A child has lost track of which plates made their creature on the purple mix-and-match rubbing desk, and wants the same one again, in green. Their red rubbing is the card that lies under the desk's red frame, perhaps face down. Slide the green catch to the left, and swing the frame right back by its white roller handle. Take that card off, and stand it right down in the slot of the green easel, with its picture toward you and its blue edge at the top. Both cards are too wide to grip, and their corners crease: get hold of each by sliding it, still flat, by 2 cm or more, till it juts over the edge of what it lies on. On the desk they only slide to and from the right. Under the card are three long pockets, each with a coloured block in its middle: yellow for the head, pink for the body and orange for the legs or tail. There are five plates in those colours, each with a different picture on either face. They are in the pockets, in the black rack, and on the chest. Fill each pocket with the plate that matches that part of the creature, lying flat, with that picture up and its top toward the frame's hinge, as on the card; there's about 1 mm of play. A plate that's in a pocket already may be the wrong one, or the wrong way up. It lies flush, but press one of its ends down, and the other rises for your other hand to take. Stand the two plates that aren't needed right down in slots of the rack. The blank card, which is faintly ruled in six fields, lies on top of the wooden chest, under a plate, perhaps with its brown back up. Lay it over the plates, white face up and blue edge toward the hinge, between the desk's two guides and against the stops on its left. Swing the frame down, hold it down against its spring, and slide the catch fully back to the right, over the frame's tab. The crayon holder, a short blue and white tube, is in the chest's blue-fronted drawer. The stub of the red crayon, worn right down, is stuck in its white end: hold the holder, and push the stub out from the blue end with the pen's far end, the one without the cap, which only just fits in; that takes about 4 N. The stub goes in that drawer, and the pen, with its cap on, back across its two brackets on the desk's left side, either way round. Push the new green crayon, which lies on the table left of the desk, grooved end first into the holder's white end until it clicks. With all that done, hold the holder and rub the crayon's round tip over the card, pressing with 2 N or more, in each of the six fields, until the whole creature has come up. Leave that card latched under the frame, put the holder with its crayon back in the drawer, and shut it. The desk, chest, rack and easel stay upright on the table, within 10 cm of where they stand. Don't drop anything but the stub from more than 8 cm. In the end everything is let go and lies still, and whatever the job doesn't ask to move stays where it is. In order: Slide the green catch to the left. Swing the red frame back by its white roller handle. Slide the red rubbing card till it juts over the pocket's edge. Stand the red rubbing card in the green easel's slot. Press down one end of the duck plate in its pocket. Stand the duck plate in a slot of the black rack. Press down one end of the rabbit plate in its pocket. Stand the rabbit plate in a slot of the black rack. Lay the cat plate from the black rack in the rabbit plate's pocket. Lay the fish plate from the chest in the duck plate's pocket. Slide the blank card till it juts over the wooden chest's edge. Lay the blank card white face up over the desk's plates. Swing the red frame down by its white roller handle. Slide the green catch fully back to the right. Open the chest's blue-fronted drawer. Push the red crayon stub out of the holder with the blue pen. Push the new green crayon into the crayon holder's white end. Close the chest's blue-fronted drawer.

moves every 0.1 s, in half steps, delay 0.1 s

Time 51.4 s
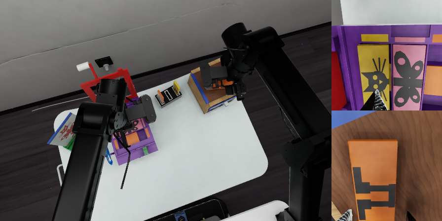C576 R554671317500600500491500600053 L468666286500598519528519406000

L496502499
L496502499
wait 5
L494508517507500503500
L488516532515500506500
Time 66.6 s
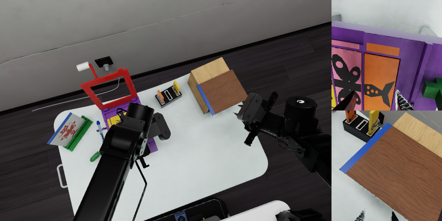C576 R559666292440563550546476585024 L476668271488598515541519411041

R510494485600438495500 L487458472516430474500
R506498500605442488500 L479468466520408465500
R504504508608446485500 L477466470524400460500
R499506519607452483500 L479464475522404459500
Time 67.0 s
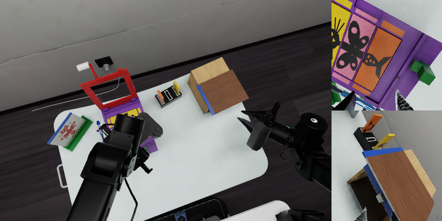C576 R562669290423535553515429568024 L473660264495598522576518437041

R500506523603458481500 L482466478520408458500
R497500518582468486500 L489478485515432467500
R498496510559478490500 L491484490509452476500
R497494501532486495500 L496494499505474487500
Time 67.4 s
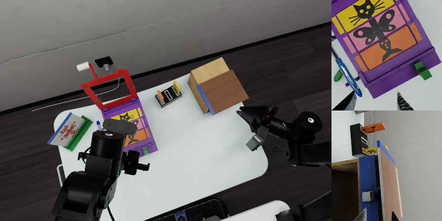C576 R562671295413515547496403523024 L470653259502595532599504483041

R499496497514494497500 L499500502502488494500
R498498493 L500502504
R498500493 L500502504
R498500493 L500502504
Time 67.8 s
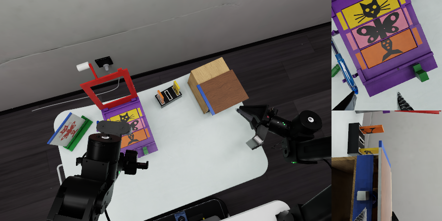C576 R562671295412512545493401513024 L469653259503594533600500491041

R498500495 L500502504
R500498496
hold
hold
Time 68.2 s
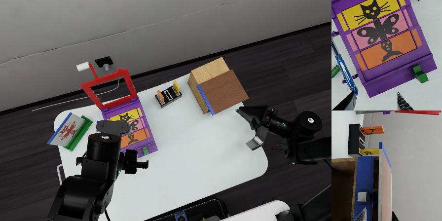C576 R562671295411512545493401513024 L469653259503594534600500491041

hold
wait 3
R481500510
R463502520
R462504522
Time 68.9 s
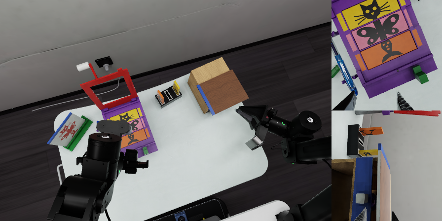C576 R560670295411511544493401512024 L469653259503594533600500491041

R471508519
R486506514
R496506509
R500494504497502501476
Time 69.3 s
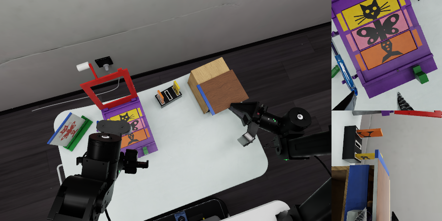C576 R555671298411511544493401511024 L469653259503594533600500491041

R500484504497502501476
R500482504497502501489
R500486504
R504476495
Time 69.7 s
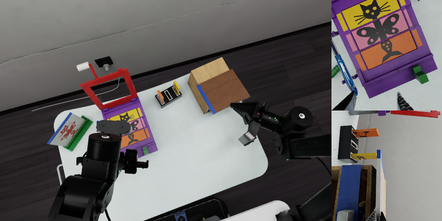C576 R555668298411511544493401511004 L469653259503594533600500491041

R505462487
R506462485
R506470485
R504484491
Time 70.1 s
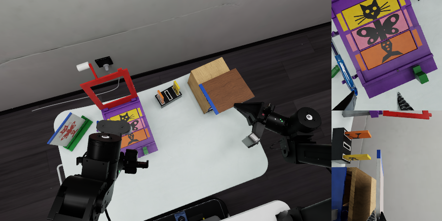C576 R556661296411511545494401512003 L469653259503594533600500491041

R501496496
hold
hold
hold
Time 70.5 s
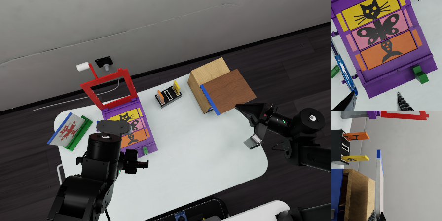C576 R556660295411511545494401512003 L469653259503594533600500491041

R491474501477502511498
R485448501456502520498
R473414503429504535498
R467402503408506545498
R459406502396506549498
